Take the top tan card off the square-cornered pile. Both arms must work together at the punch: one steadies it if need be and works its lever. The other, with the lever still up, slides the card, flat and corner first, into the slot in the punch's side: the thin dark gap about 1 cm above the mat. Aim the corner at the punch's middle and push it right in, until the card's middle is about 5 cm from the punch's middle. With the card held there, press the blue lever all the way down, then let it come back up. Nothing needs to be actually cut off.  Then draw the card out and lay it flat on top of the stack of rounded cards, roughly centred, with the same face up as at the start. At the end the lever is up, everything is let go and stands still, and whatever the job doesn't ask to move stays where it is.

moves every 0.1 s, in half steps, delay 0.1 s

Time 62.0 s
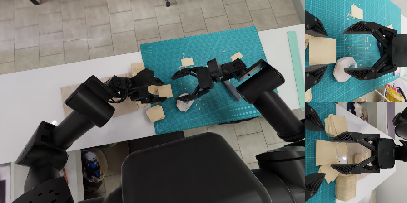C580 R521660292415550483480501598084e626626233 L513664292572568514520499402058e414635225

R560478476504514472500 L512510497502486500500
R553486464503518466500 L512514497502482500500
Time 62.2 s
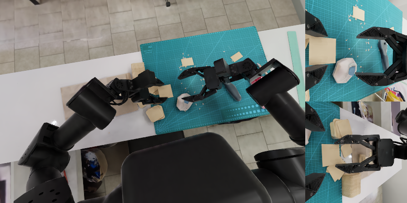C580 R528657291419557487485501599084e631620230 L514665292570569517524500403058e415636223

R540492453503518462500 L515518493500486498500
R532494452505518462500 L513520493500490498500
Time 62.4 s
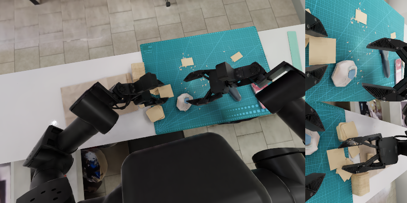C580 R534656287429571495495502600084e635613227 L515668291569569523531500405058e418639221

R519494459504512472500 L506518496500494500500
R510496471503510480500 L504514496
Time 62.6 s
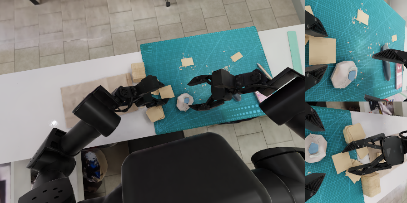C580 R536656284436577499500501600084e636611227 L516669291568569525533501406058e419640219

R503498486503506488500 L504508498
R498494496 L502506496
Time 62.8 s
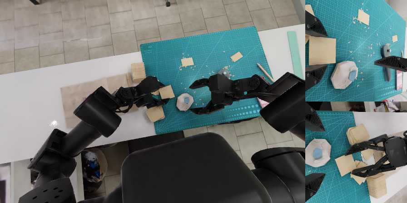C580 R537656281441581502503500600084e637610228 L516670291568569525534501406058e419640218

L502502498
hold
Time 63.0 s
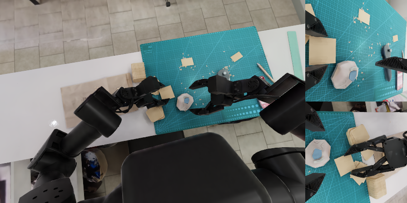C580 R537655281441581502503499600084e637610229 L516670291568569525534500406058e419640218

hold
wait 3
R512510497498500500460 L504502498
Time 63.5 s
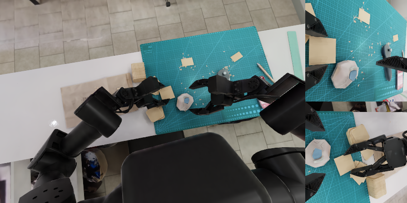C580 R537655281441581502503499600084e637610228 L516670291568569525534500406058e419640218

R523520494498500500460 L506506496
R533532492498500500460 L510506495
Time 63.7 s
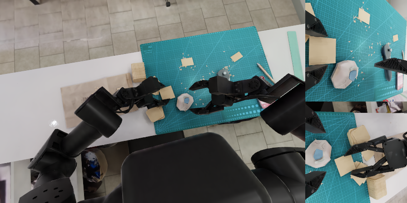C580 R538656281441581502502499600068e637610226 L516671291568569525534501406058e419641218

R537538489498500500460 L511506493
R537546489498502500460 L513506493
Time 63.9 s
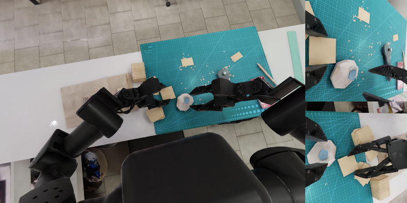C580 R541659280441581502501498600040e638609221 L517671291568569525534501406058e420641218

R533548488496502500465 L513504493
R525544490496502500481 L513504493
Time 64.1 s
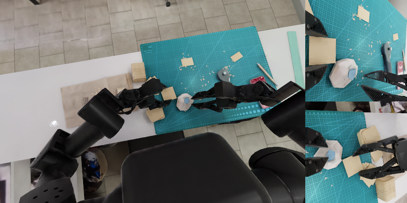C580 R545663279441581502502498600011e638608216 L519672290568569525534501406058e420641218

R517538493 L513506493
R508532497 L513506491
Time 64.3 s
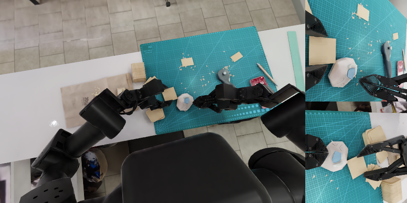C580 R547667279441581502502499600000e638607213 L520672290568569525534501406058e421642218

R504526496 L513506491
R502514498 L508504495
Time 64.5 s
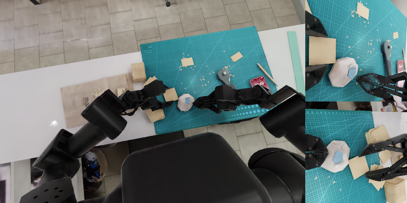C580 R547670278441581502502499600000e638607212 L521673289568569525534501406058e422642218

R502506498 L502502496
hold
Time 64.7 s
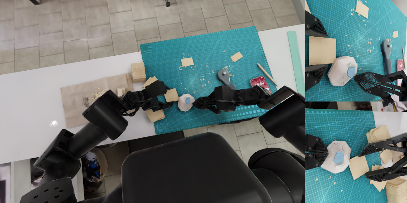C580 R548671278441581502502500600000e638607211 L522673289568568525534501406058e422642218

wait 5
R496500500 L506500496
R492500497 L515500493
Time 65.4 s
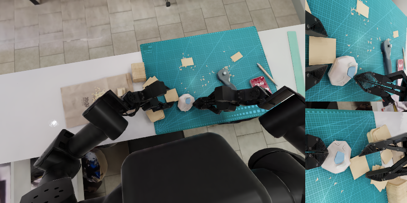C580 R548671278441581502502500600000e638607211 L522673289568569525534501406058e422643218

R494500498 L521498492
R496498500 L523498488
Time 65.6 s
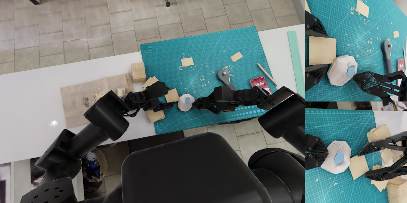C580 R547671278441581502503500600000e638607212 L523673288568569525534501406058e423643218

R498496500 L521498492
R498498500 L519496491
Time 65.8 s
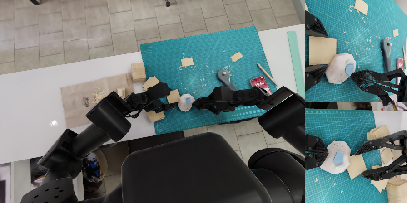C580 R547671278441581502503500600000e638607212 L524673288568569526535501406059e425644219

L515496491
L511496491
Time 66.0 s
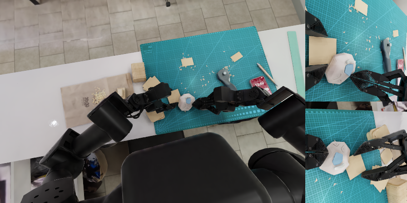C580 R547671278441581502503500600000e638607212 L525673287568569526535501406058e425644219

L506498496
L506498496
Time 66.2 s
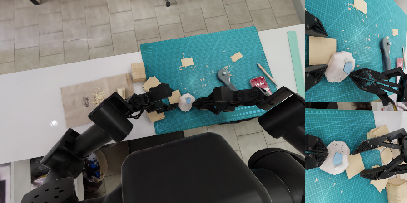C580 R547671278441581502503500600000e638607212 L526673287568569526534501406058e426644219

L504498496
L504498496
L504498498
L504498498
hold
